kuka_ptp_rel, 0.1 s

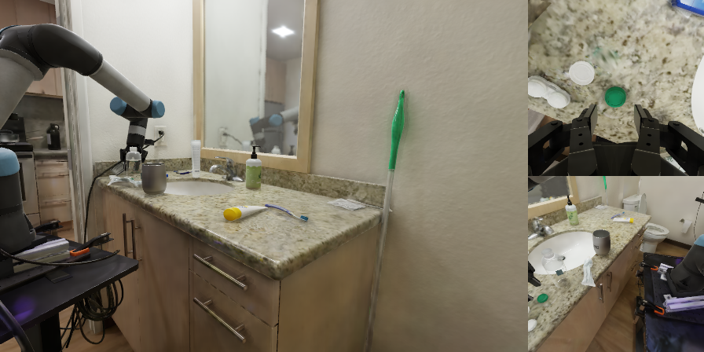R joints -181 -56 78 -94 -90 -1, 623 121 59, -30 0 -95, 0 -100 0, 42. Camera -440 -732 230, 97 20 -15, 21 -98 3

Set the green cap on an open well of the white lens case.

PTP_REL {A1 0.00, A2 0.04, A3 -0.06, A4 0.05, A5 0.00, A6 0.00}
GRIP(42.2)
